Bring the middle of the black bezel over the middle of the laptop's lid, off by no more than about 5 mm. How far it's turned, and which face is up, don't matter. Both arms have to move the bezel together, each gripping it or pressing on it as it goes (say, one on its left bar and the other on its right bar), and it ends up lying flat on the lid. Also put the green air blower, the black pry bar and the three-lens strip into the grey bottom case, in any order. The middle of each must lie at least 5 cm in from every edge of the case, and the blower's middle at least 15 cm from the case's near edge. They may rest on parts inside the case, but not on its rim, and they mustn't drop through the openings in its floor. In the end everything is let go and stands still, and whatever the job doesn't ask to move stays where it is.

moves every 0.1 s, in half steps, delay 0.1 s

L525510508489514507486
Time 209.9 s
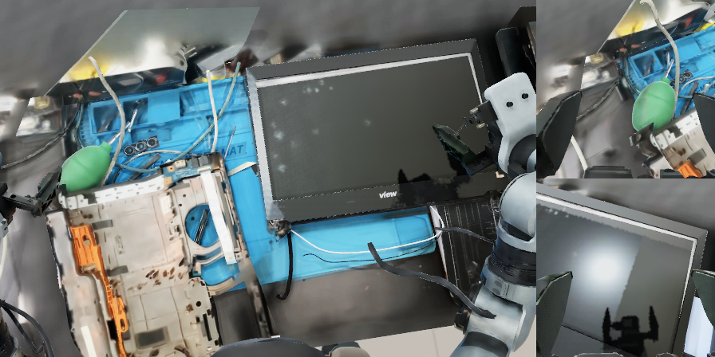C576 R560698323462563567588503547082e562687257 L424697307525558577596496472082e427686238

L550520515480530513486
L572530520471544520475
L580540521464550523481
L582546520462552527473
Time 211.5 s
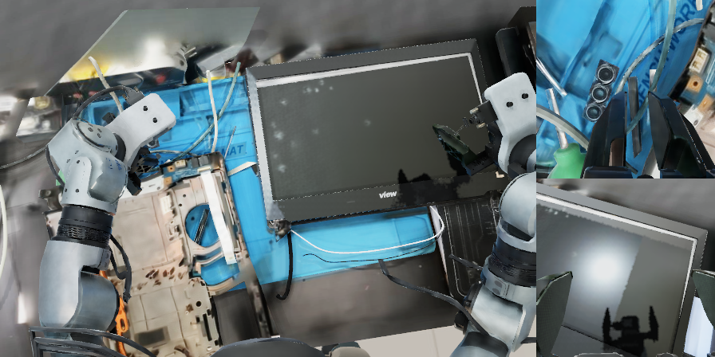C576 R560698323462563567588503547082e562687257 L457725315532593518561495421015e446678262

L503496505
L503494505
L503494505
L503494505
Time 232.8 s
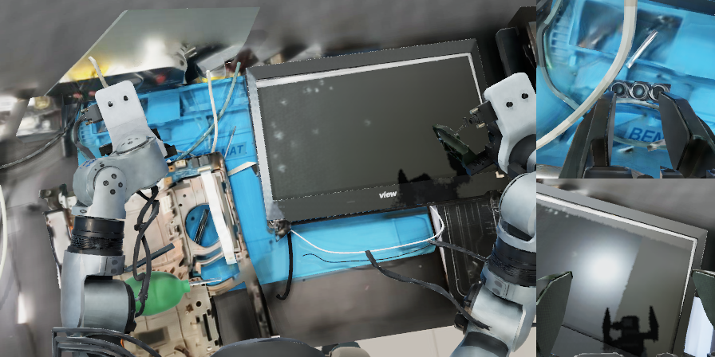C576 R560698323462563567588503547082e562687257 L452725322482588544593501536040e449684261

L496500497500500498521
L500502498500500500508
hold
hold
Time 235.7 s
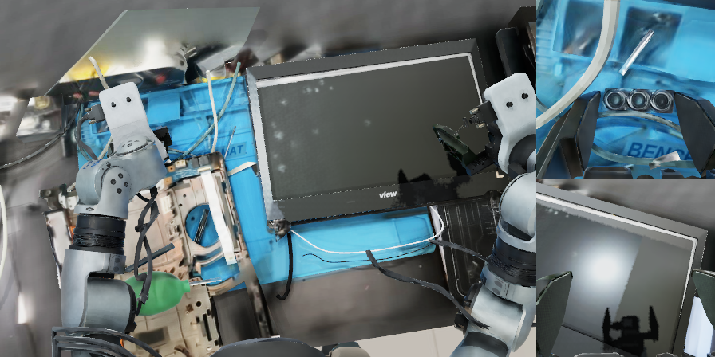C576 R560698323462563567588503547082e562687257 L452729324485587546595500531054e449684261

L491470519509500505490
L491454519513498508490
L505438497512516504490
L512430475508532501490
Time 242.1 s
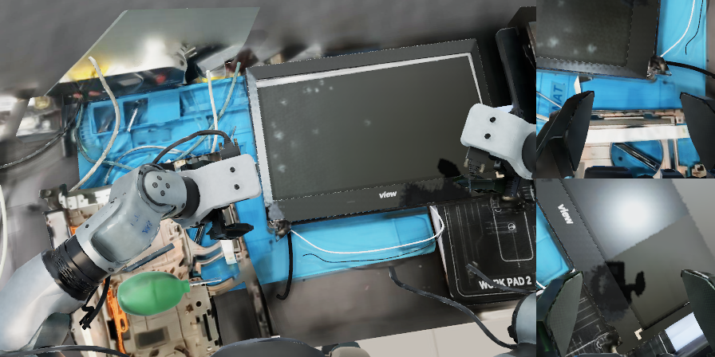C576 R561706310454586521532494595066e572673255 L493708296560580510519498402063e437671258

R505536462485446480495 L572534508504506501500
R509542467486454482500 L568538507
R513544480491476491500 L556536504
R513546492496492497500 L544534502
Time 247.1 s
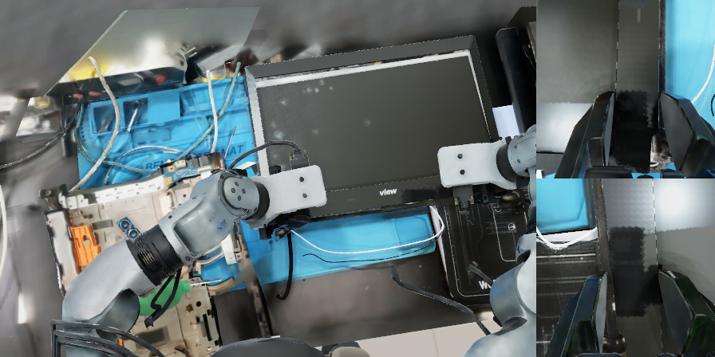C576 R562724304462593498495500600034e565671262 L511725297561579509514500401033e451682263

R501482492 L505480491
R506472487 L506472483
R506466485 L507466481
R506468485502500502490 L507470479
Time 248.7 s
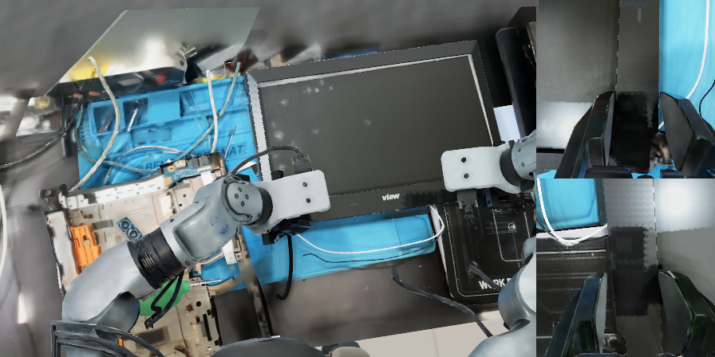C576 R563724303462592497494501600034e566671261 L512724295561579509515499401033e451683262

R502502502 L504502499
L505502497
L505500497
L505500497
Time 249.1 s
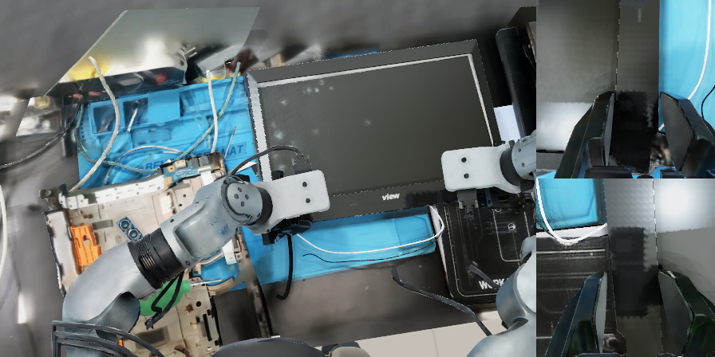C576 R563724303462592497494501600034e566671262 L512725295561579509515499401033e451683262

L505500497
L505500497
L505500497
L505500497
L505500497
hold
R500500502500500500518 L502500498500502500518
R500500502500500500518 L500500498500502500518
R500500500500500498512 L500498498500502500511
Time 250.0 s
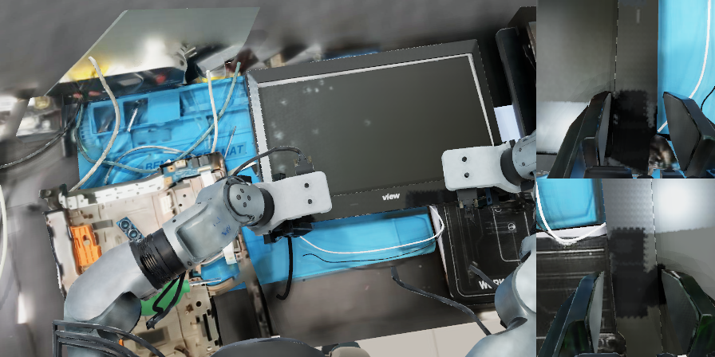C576 R563724303462592497495501600044e566671262 L512725295561579509515500401043e452683262

hold
hold
hold
hold
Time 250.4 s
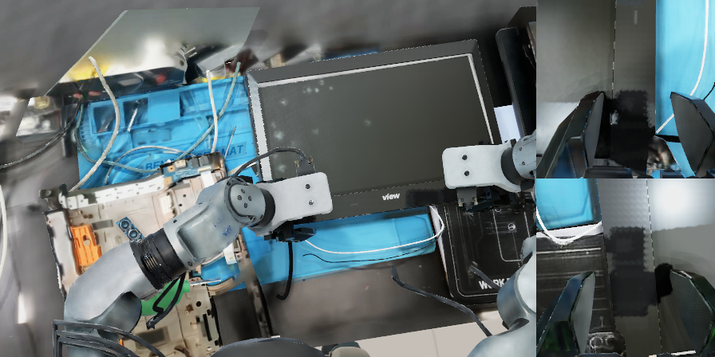C576 R563724303462593498497501600050e566671262 L513725295560579509514500401049e452683262

hold
hold
R500482498 L500478502
R500462498 L498456502
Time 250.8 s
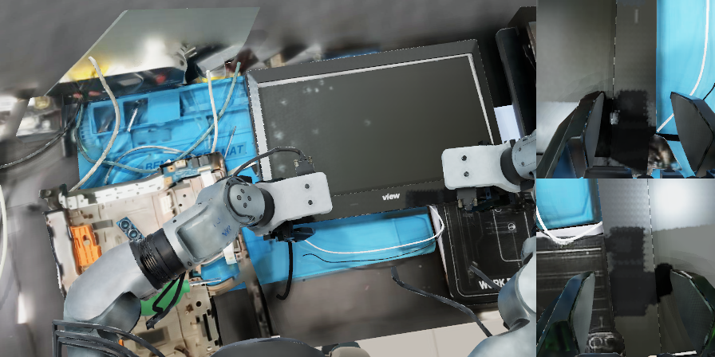C576 R563724303463593498496501600050e567670261 L512725295560580509515500401049e451683263

R506444501501508506500 L486440498501494494505
R507434505504518515500 L475438492499488490505
R515428506507536523511 L453434489500482486510
R524426503508548527511 L439434485501478482508
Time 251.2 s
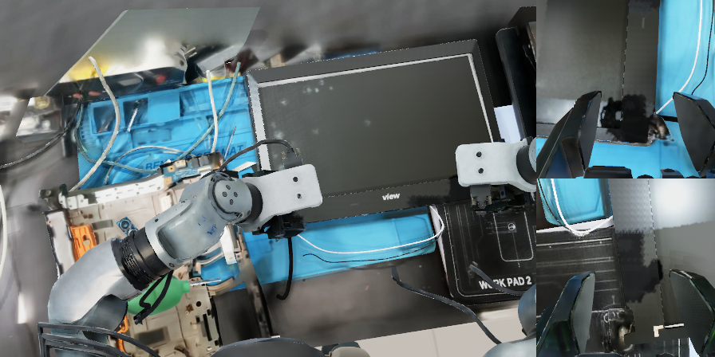C576 R566716302461592499503502600053e571666258 L507715296560579513520502402054e447679262

R522434505508546527510 L445444486502480482508
R513442510509538525505 L465452489502486484505
R505460511508522517500 L485470494501492490500
R501474510507512509500 L496484497499496494500
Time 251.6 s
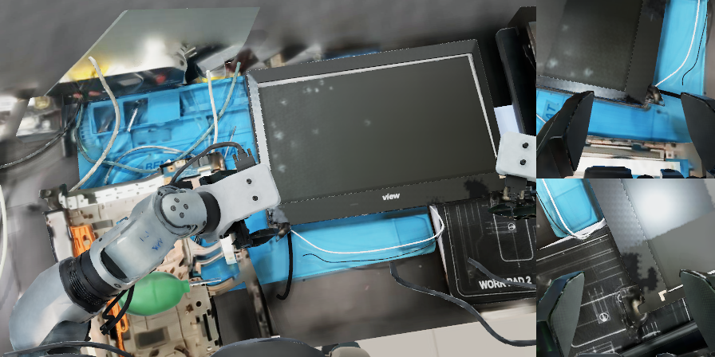C576 R571708301452587511527503596065e575662253 L498707294564574522531501405064e438679257

R497484510507504505500 L503494496
R499486508505502505500
R499486510506502503500
R499486510506502503500
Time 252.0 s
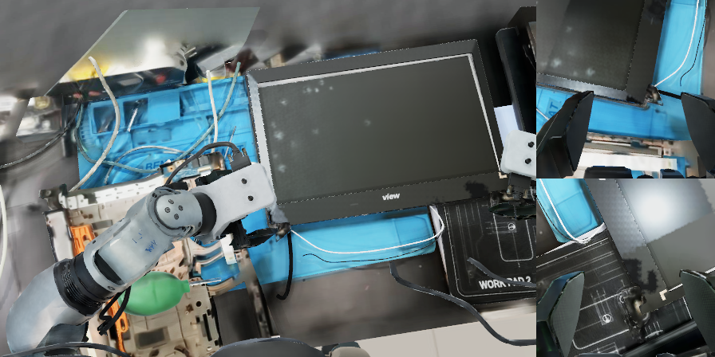C576 R571707301450586512529503596065e575662252 L497706294564573522532501405064e438679256

R499484510506502503500
R501484510506502503500
R499484510506502503500
R501486508506502503500
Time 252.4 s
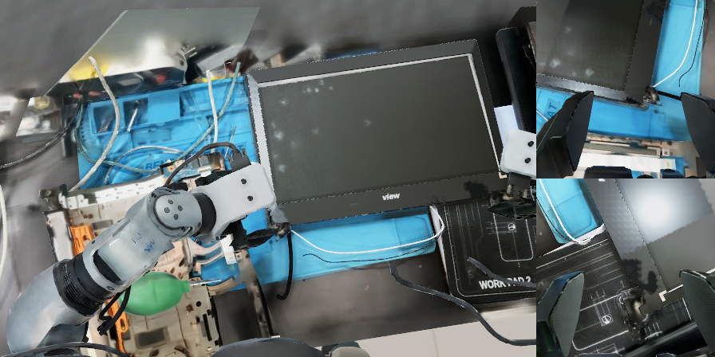C576 R571707301450586512529503596065e575662252 L497706294565573522532500405064e438679256

R499486508506502503500
R499486510508502503500
R499486508506502503500
R501486508506502503500
R501484508506502503500
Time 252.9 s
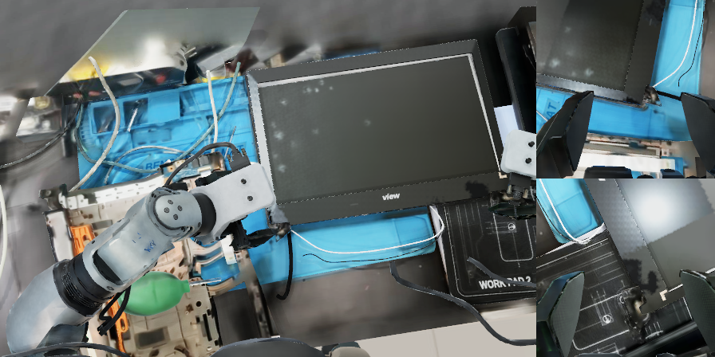C576 R571707301450586512529503596065e575662252 L497706294565573522532500405064e438679256

R501484510506502503500
R499486510508502503500
R499486510508502503500
R499486510506500503500
R497484510506500503500
R499486510506502501500
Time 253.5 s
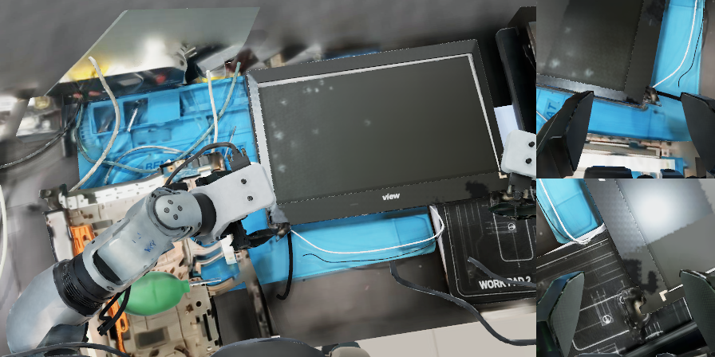C576 R570707301450585513529503596065e575662252 L497706294565573522532500405064e438679256

R501486508506502501500
R501488506
R501488506
R501488508506502503500
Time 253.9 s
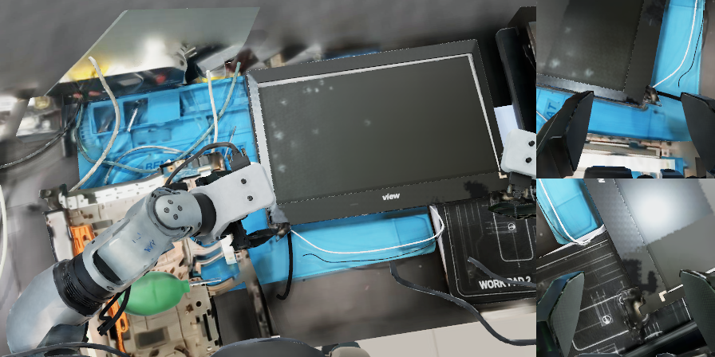C576 R571707301450586512529503596065e575662252 L497706294565573522532500405064e438679256

R501486510506502503500
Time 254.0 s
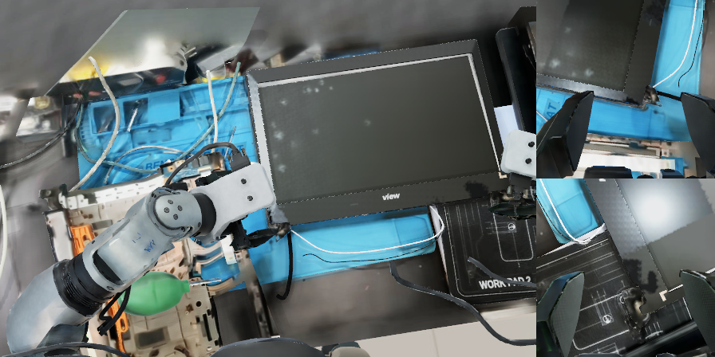C576 R571707301450586512529503596065e576662252 L497706294565573522532500405064e438679256

done
